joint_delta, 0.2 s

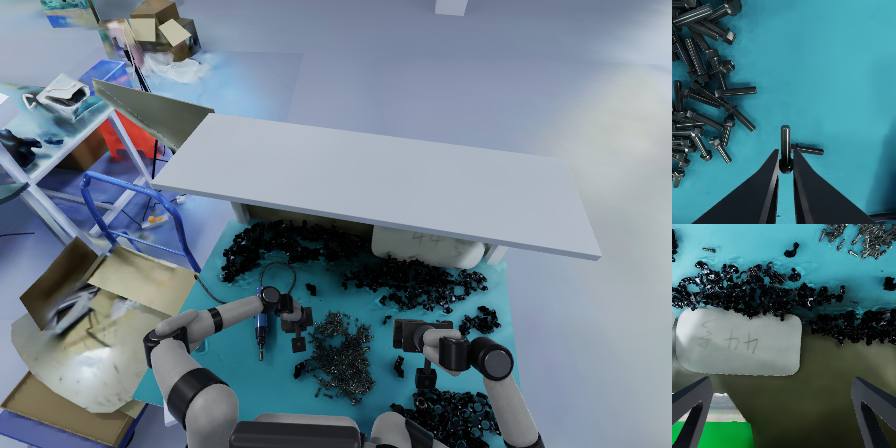R joints 51 82 117 -136 25 -67 -92, 278 -250 364, 59 0 -81, 0 100 0, 89. L joints -53 40 -73 -97 -42 -26 -63, 392 78 53, 1 -3 -100, -19 98 -3, 9. Camera -65 -52 1155, 65 2 -76, 4 -100 1

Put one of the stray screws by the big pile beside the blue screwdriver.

R500500500500500500500499 L496501498499506502489491
